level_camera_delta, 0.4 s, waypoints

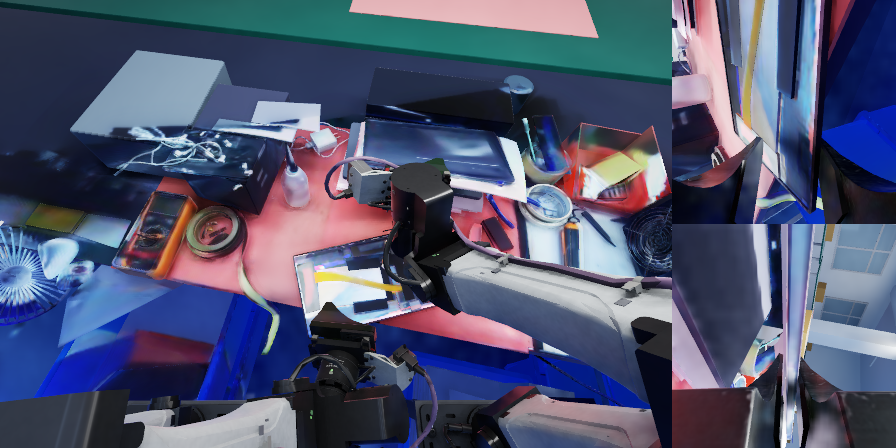R 170 413 337, 18 26 95, 4 -97 25, 8. L -7 549 105, 24 54 80, 12 80 -58, 44. Camera 558, 0 88 47, 100 0 0

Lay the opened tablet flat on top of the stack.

R540470490500499500492 L500486502500500501474
